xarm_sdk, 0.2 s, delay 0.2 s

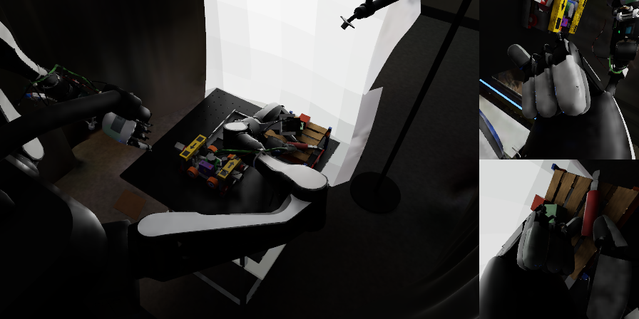R 524 -178 109, 17 -46 -87, -93 -36 1, 16, tips 37 92 68, 37 51 73, 23 74 6, 39 72 -7, 54 70 -19. L 316 211 78, -10 -18 -98, -1 -98 18, 33, tips 35 -103 74, 36 -45 77, 19 -74 13, 34 -73 -1, 49 -73 -14. Camera -164 -429 899, 55 34 -77, 53 -85 0
right.set_servo_cartesian([524.5, -177.8, 108.5, 179.3, -29.2, -68.6])
right.set_gripper_position(141)
right.move_thumb(36.8, 91.6, 68.5)
right.move_index(37.3, 50.6, 72.9)
right.move_middle(23.1, 74.3, 5.8)
right.move_ring(38.7, 72.4, -6.9)
right.move_little(54.2, 70.5, -19.4)
left.set_servo_cartesian([315.9, 211.0, 78.3, 169.5, 5.5, -1.5])
left.set_gripper_position(292)
left.move_thumb(35.4, -103.0, 74.5)
left.move_index(35.8, -44.6, 77.2)
left.move_middle(19.3, -73.6, 13.4)
left.move_ring(34.0, -73.2, -0.6)
left.move_little(48.6, -72.9, -14.3)

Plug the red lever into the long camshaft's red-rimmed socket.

right.set_servo_cartesian([526.1, -177.4, 129.0, 180.2, -29.6, -69.1])
right.set_gripper_position(0)
left.set_servo_cartesian([315.9, 211.1, 78.3, 169.6, 5.5, -1.5])
left.set_gripper_position(335)
left.move_thumb(35.5, -102.2, 74.3)
left.move_index(35.8, -44.8, 77.1)
left.move_little(48.5, -72.9, -14.4)
